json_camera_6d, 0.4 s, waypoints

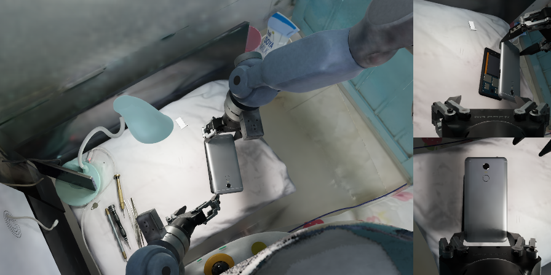R 35 7 1206, -21 39 90, -96 10 -27, 75. L -12 153 1145, 31 -33 89, 83 -37 -42, 94. Camera 1305, 0 -30 -95
{"right": {"position": [0.035, 0.007, 1.206], "rotation": [0.189, 0.916, -0.353, -0.959, 0.095, -0.266], "gripper": 0.075}, "left": {"position": [-0.012, 0.153, 1.145], "rotation": [-0.465, -0.871, -0.159, 0.831, -0.368, -0.417], "gripper": 0.094}}

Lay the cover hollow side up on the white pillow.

{"right": {"position": [0.037, 0.016, 1.151], "rotation": [0.315, 0.847, -0.428, -0.754, -0.050, -0.655], "gripper": 0.055}, "left": {"position": [-0.017, 0.151, 1.100], "rotation": [-0.646, -0.763, -0.042, 0.519, -0.397, -0.757], "gripper": 0.094}}
